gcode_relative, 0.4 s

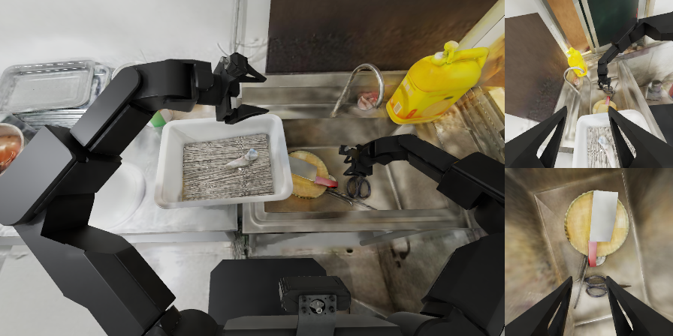R 485 -278 2, 8 32 -94, 97 -23 0, 51. L 455 67 412, 22 -91 -36, -93 -7 -37, 64. Camera 128 90 750, 43 -1 -90, -1 -100 1

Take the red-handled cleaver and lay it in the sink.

T1 G91 G1 X0.2 Y0.0 Z-0.6 A0.0 B0.0 C0.0 S51.6
T2 G91 G1 X0.0 Y0.0 Z0.0 A0.0 B0.0 C0.0 S65.0
